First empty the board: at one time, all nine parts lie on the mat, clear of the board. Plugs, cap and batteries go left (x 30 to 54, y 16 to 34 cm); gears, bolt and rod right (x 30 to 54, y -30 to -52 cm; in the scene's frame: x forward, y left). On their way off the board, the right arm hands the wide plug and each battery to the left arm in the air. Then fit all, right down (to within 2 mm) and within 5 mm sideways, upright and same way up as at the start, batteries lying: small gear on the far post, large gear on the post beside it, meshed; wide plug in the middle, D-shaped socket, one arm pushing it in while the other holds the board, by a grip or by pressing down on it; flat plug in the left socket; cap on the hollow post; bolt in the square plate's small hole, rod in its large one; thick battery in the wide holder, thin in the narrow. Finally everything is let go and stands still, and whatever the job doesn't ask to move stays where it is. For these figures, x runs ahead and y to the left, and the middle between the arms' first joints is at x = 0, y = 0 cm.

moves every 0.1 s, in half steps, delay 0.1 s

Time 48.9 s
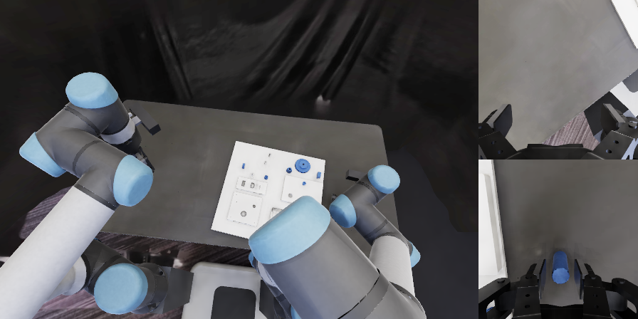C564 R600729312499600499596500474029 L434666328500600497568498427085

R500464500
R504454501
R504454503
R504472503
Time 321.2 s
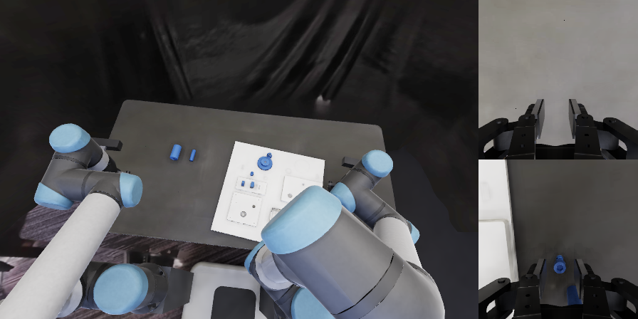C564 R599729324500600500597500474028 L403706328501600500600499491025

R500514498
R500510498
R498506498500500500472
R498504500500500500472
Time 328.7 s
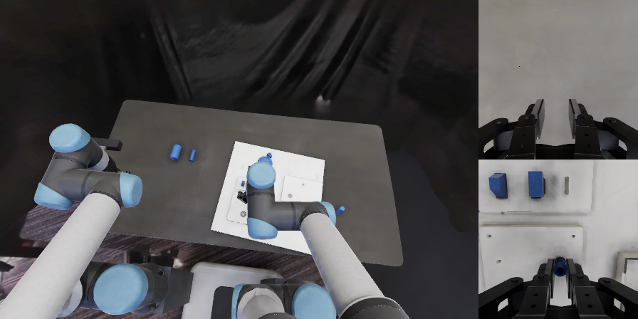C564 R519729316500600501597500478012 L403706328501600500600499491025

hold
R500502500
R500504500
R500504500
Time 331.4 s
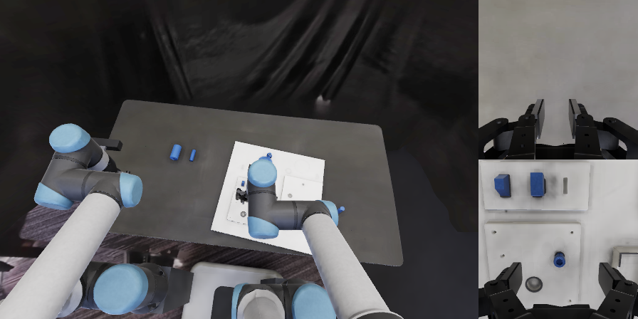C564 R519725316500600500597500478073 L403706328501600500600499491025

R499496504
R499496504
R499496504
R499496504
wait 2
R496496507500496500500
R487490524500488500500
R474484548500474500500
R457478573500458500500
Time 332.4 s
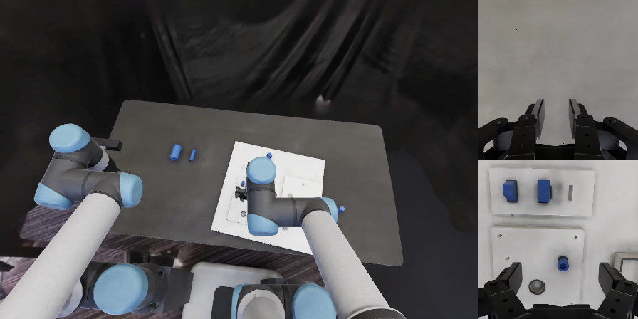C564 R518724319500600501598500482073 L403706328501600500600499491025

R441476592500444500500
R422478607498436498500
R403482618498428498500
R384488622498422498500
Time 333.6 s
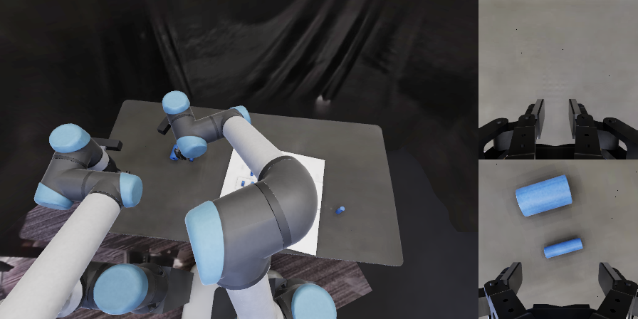C564 R455722370500600500540500592073 L403706328501600500600499491025

R412530513498460500500
R446522506500476500500
R477514502500490498500
R494508499
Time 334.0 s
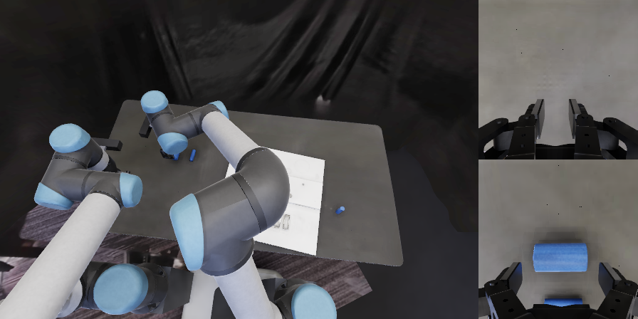C564 R440726373500600500519500598073 L403706328501600500600499491025

R500508498
R500506498
R500508498
R500506498
R500508498
R500506498
R500506498
R500514498
R500522500
R502522500
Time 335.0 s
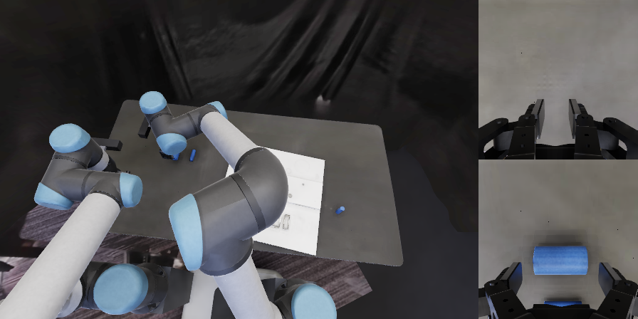C564 R439727373500600501518499598073 L403706328501600500600499491025

R502522498
R502522498
R503524496
R503520496
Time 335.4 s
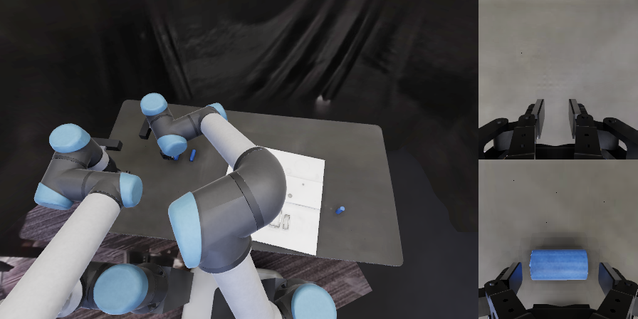C564 R439729373500600501518499598073 L403706328501600500600499491025

R503518496
R503514496498498500460
R503512496498498500460
R503508496498500500460
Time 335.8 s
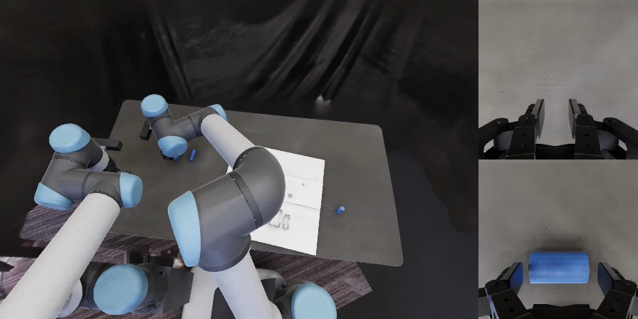C564 R439730373500600501518499598064 L403706328501600500600499491025

R503506496498500500460
R503486496498500500460
R503466496498500500460
R502468498498500500460
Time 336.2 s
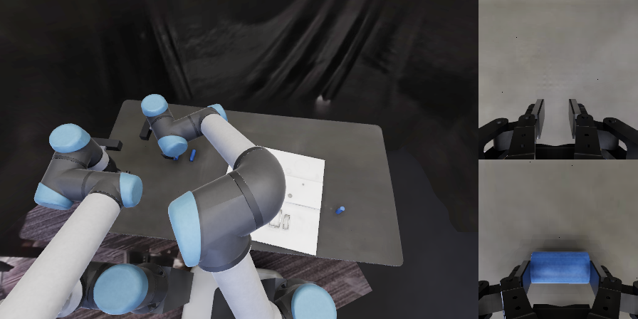C564 R439729373500600500517500598054 L403706328501600500600499491025

R502484500
hold
hold
hold
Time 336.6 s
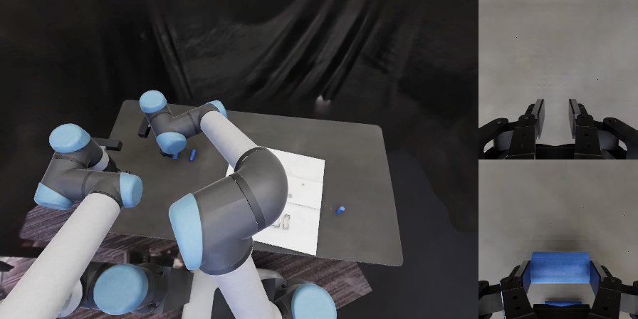C564 R439726373500600499517501598054 L403706328501600500600499491025

R512496500
R544484503
R590468499
R638452492500502500490
R673442479
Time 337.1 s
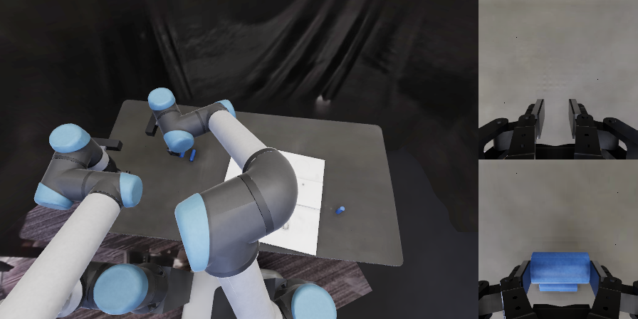C564 R449723373500600499518501598054 L403706328501600500600499491025

R701440460502504500490
R717444435
R722452407
R717466384500502500490
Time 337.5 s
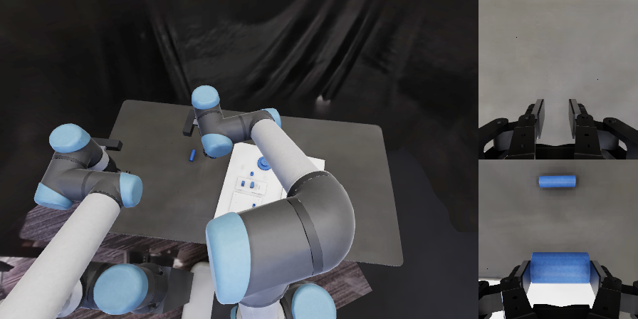C564 R485712365500600500519500598054 L403706328501600500600499491025

R701484360
R677500345
R646518339500502500490
R617532342
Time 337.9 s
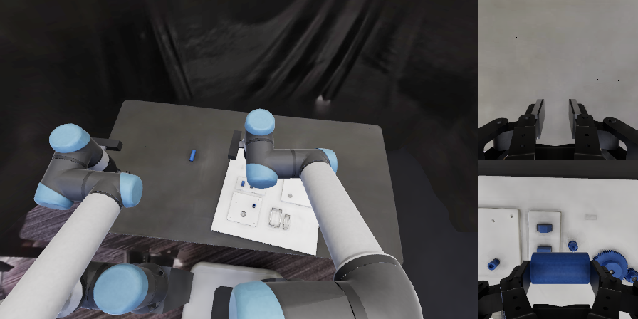C564 R520710340500600500520500598054 L403706328501600500600499491025

R589544350500504500490
R565548366
R544548390
R528540420
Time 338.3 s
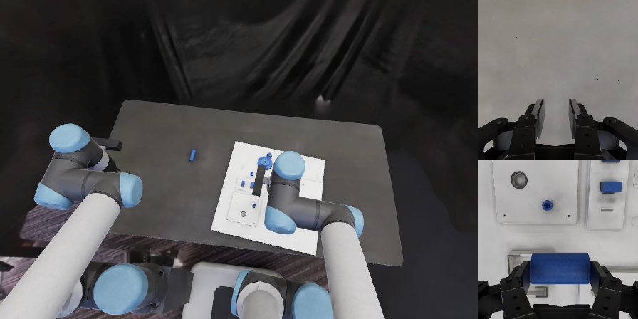C564 R536717314500600500522500597054 L403706328501600500600499491025

R514528450
R505514476
R502506492
R500504498
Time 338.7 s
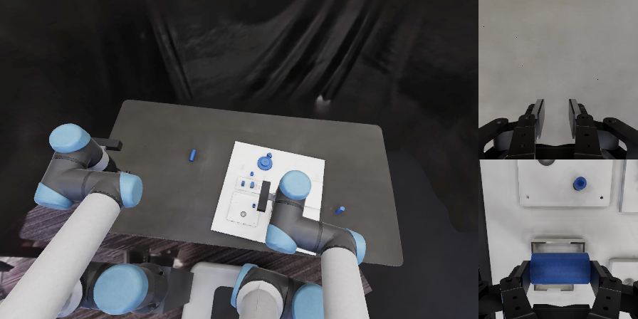C564 R539721306500600500522500597055 L403706328501600500600499491025

R500504498
R499504496
R499504496
R499504496
R498504498
R498504498
R498508498
R498516498
R498522498
R499518496
R499510496
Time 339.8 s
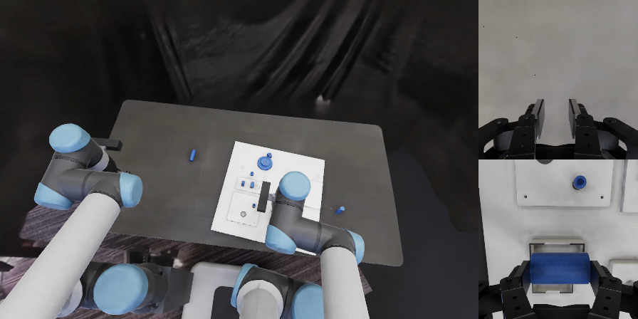C564 R539723306500600501522499597055 L403706328501600500600499491025

R499504496
R499504496
R499504496
R499504496
R499504496
R498504498
hold
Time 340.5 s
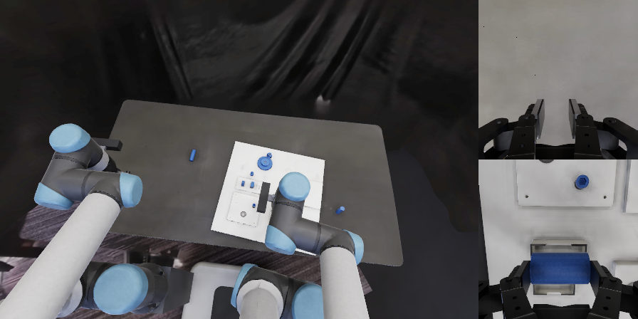C564 R539723306500600500522500597055 L403706328501600500600499491025

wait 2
R500502498
R500504498
R500504500
R500504500
hold
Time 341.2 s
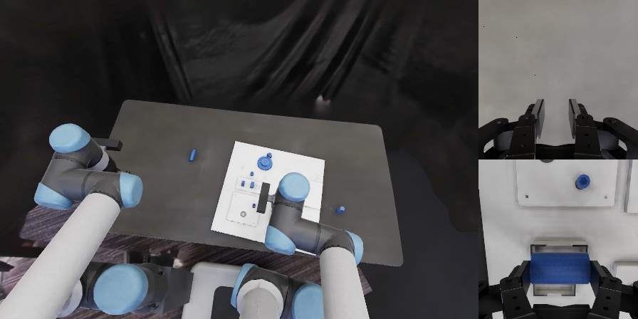C564 R539724306500600500522500597055 L403706328501600500600499491025

R500504500
hold
hold
hold
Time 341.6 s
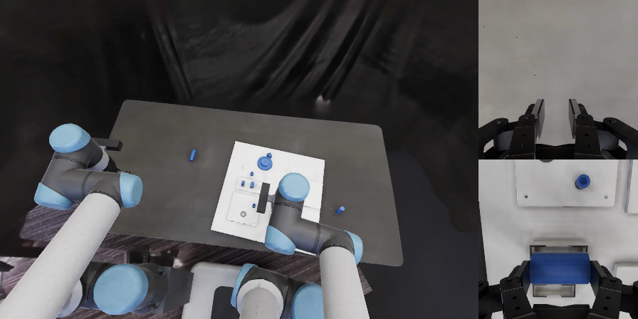C564 R539724306500600500522500597055 L403706328501600500600499491025

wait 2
R500502500
hold
R500502500
R500502498
R500504498
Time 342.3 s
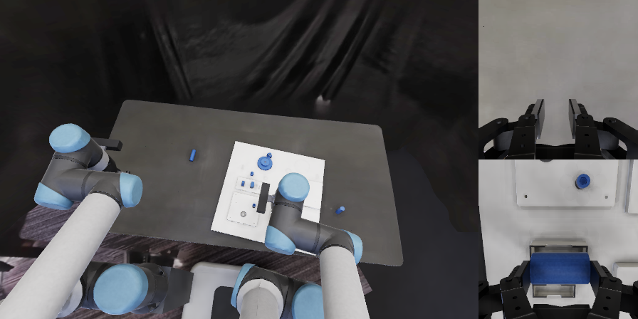C564 R539725306500600500522500597055 L403706328501600500600499491025

hold
hold
R500502500
hold
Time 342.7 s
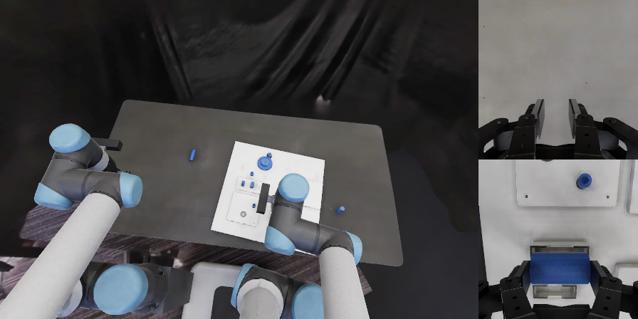C564 R539725306500600500522500597055 L403706328501600500600499491025

hold
R500502500
R500504500
R500506500
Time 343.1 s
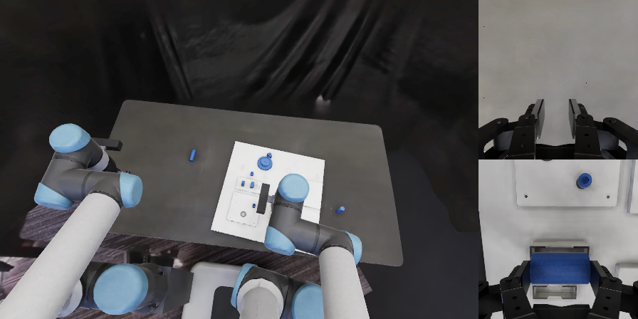C564 R539726306500600500522500597055 L403706328501600500600499491025

R500506500
R500506500
R500506500
R500506500
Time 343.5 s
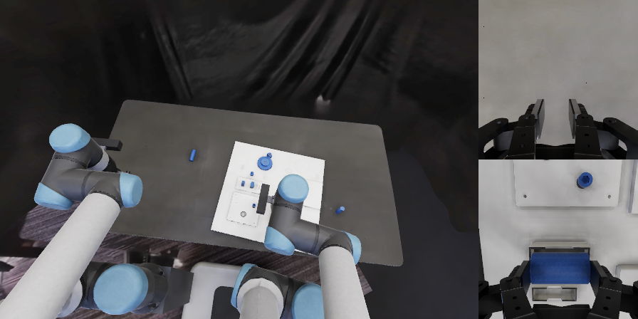C564 R539727306500600500522500597055 L403706328501600500600499491025

R500506500
R500506500
R500506500500504500490
R498504500498504500490
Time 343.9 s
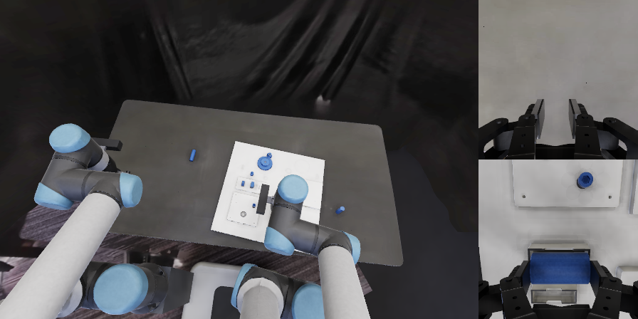C564 R539728306499600500522500597055 L403706328501600500600499491025

R498504500498506502490
R498504500
hold
R500504502
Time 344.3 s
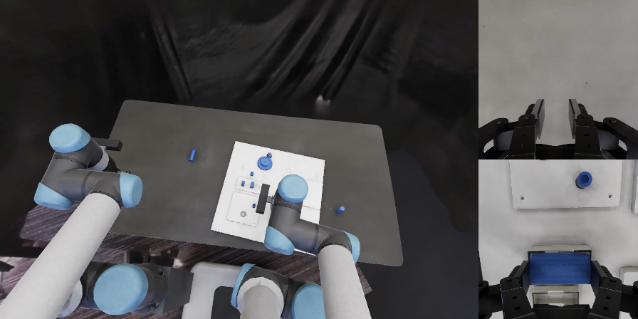C564 R539729306499600499525501597055 L403706328501600500600499491025

R500504500
R500504500
R498504500
R500504502
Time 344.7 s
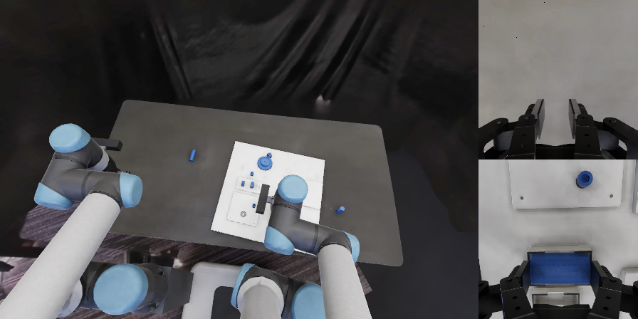C564 R539729306499600499525501597055 L403706328501600500600499491025

R500504500
hold
R500500500
hold
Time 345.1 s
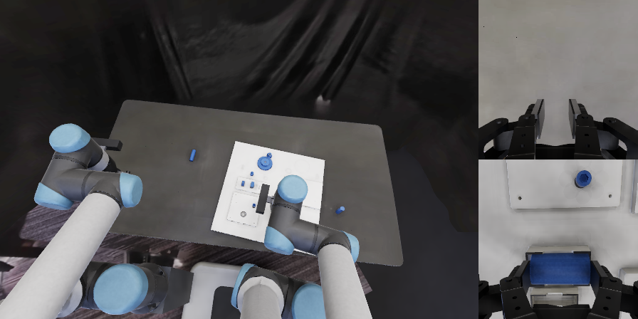C564 R539730306499600499525501597055 L403706328501600500600499491025

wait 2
R500500500500500500514
R500500500500500500513
R500500500500500500513
R500498500500500500508
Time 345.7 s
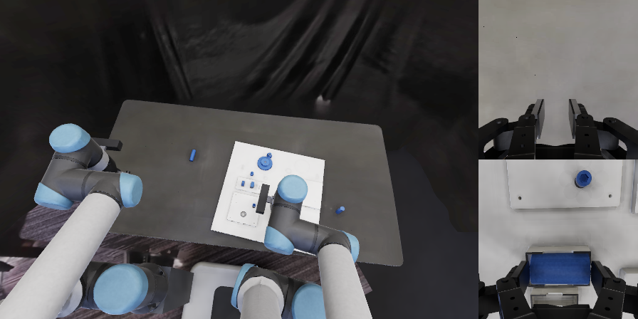C564 R539730306499600499525501597063 L403706328501600500600499491025

R500488500
R500478500
R500470502
R502472502
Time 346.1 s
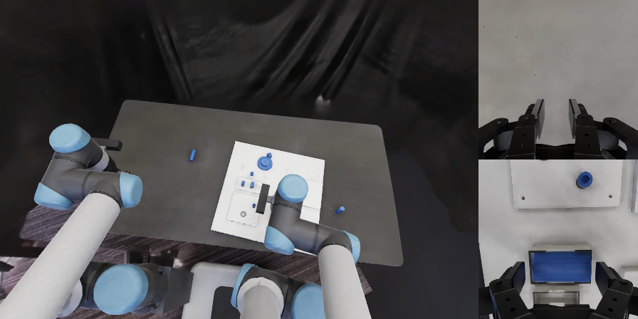C564 R538728305499600499525501597067 L403706328501600500600499491025

R501480504
R501490504
R501494504
R501496504
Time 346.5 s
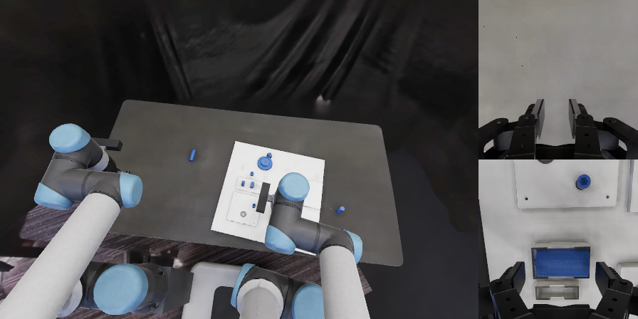C564 R538725306499600499525501597067 L403706328501600500600499491025

R501496504
R501496504
R501496504
R501496504
R500492512
R493482537
R480468571
R460458608500496500500
R436456638
R405464661500494498500
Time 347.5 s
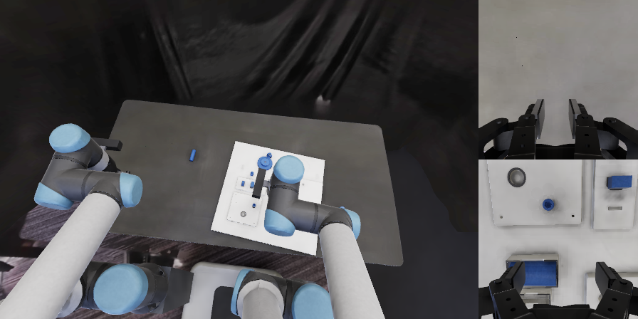C564 R534720319499600499524501597067 L403706328501600500600499491025

R373478671
R340496670502496498500
R312514659502496500500
R291532638
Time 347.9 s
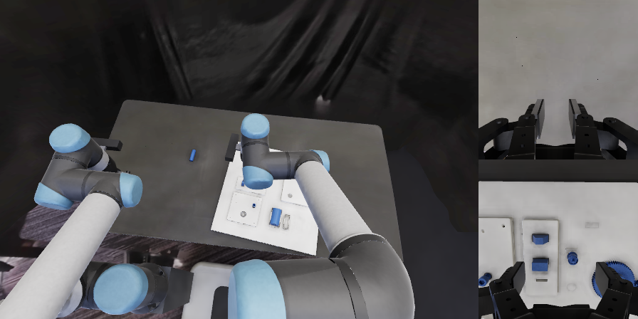C564 R511717349500600500522500598067 L403706328501600500600499491025

R282546612500494500500
R290556581
R314556553
R353548530500498500500
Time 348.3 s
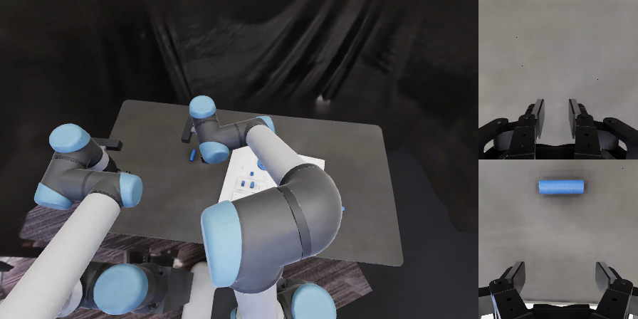C564 R473725368500600500519500598067 L403706328501600500600499491025

R406532514
R456516506
R487502502
hold
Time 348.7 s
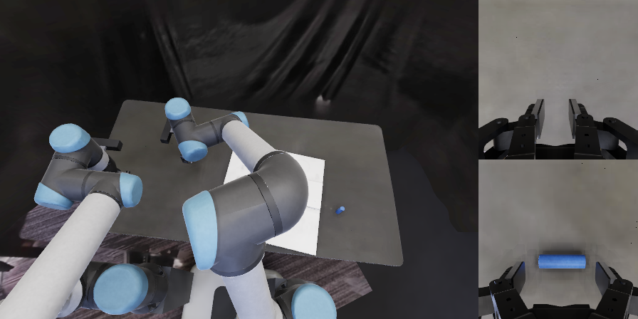C564 R457731370500600500518500598067 L403706328501600500600499491025

hold
R497498504
R497498504
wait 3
R500506502
R500514502
R500518502
R500514500
R500512498
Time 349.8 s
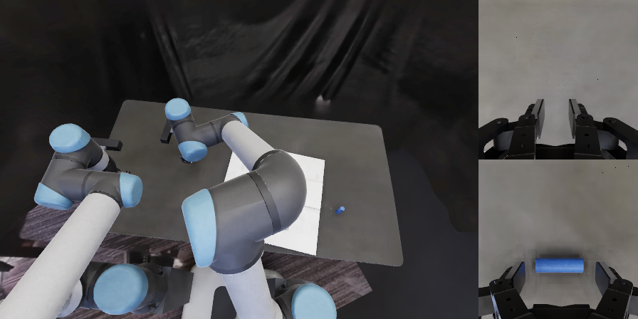C564 R457733371500600500518500598067 L403706328501600500600499491025

R500512498
R500510498500500500460
R501506496500500500460
R501502496500500500460
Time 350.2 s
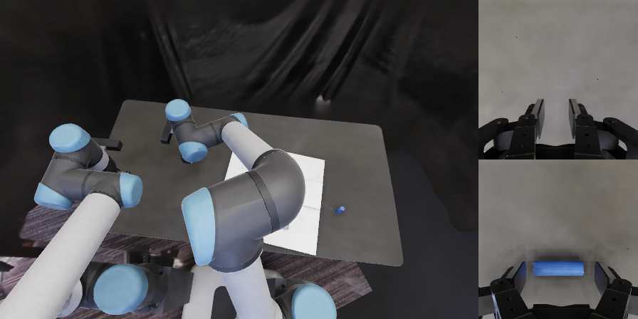C564 R457734371500600500518500598058 L403706328501600500600499491025

R501500496500500500460
R501478496500500500460
R501458496500500500460
R500462498500500500460
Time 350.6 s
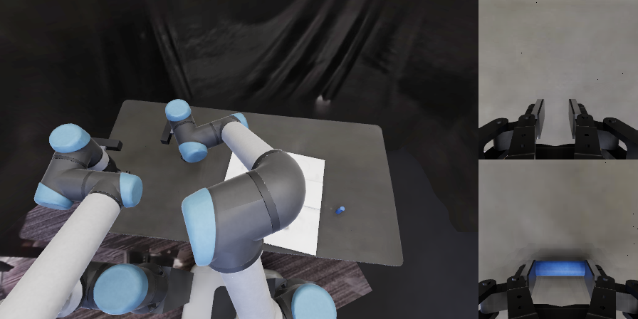C564 R457732371500600500518500598046 L403706328501600500600499491025

R500480500
R500494500
R500494500
R500494500
R500494500
R500494500
hold
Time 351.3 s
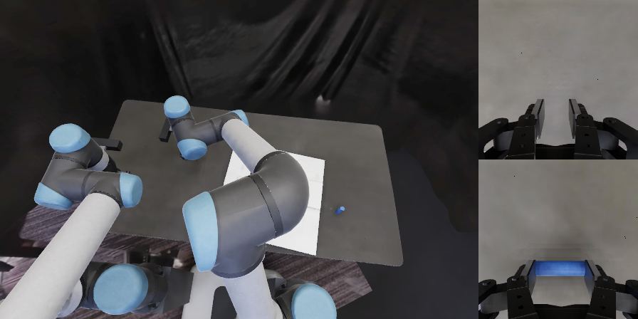C564 R457729371500600500518500598046 L403706328501600500600499491025

hold
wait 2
R514496501
R553482498
R611464493
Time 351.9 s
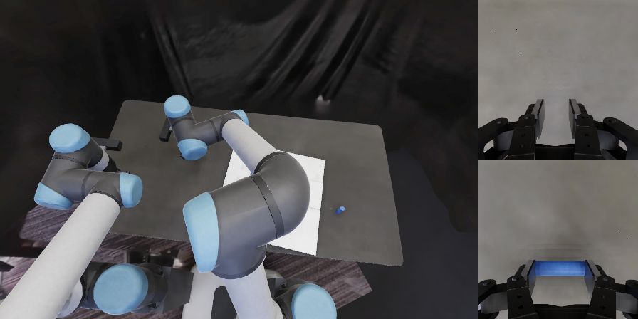C564 R458728371500600500518500598046 L403706328501600500600499491025

R669446480500502500490
R710440460
R734440430500504500490
R741450396
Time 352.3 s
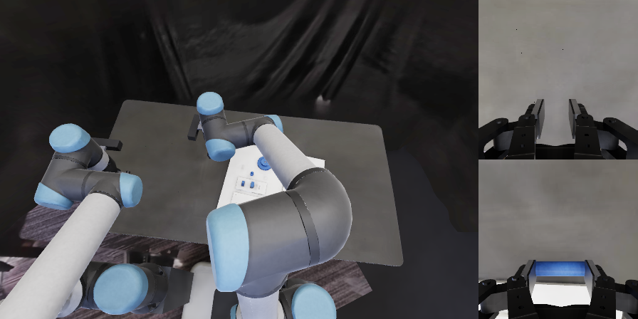C564 R488719365500600500519500598046 L403706328501600500600499491025

R730462366
R709482341500504500490
R677502327
R639524323
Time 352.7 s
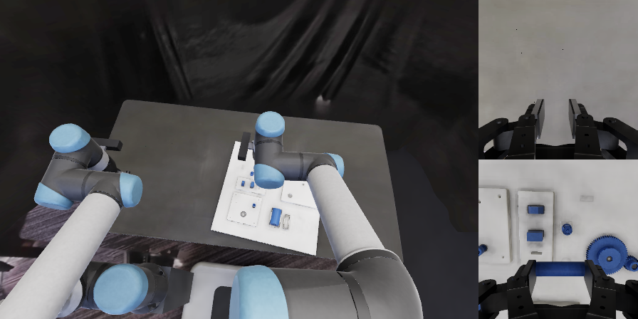C564 R528713341500600500521500598046 L403706328501600500600499491025

R602538333
R570548351500502500490
R546548379
R526542409
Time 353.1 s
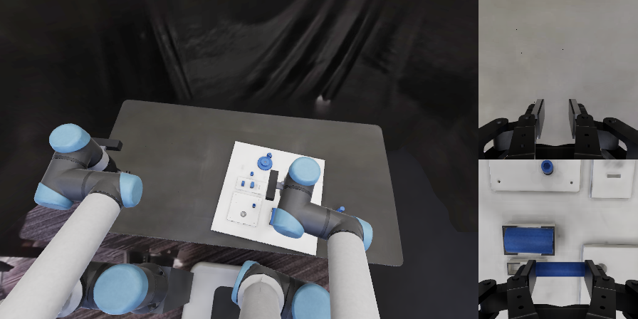C564 R546720311500600500522500598046 L403706328501600500600499491025

R515530446
R505514474
R503504494
hold
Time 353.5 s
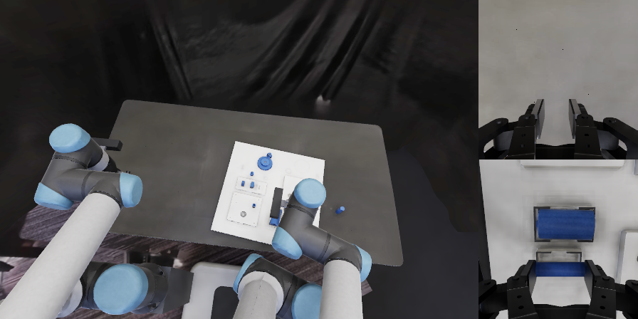C564 R549725302500600500522500598046 L403706328501600500600499491025

hold
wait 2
R500508500
R500522498
R498528498
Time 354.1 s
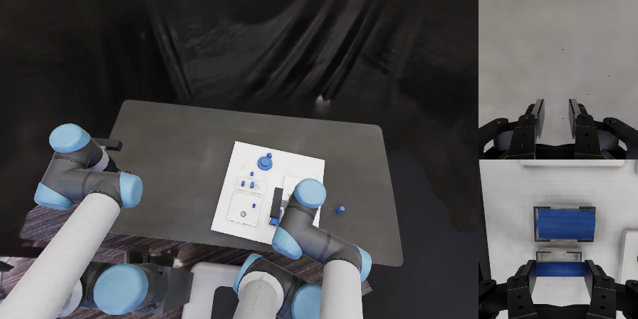C564 R549725302500600500522500598046 L403706328501600500600499491025

R498520498
R498508498
hold
hold
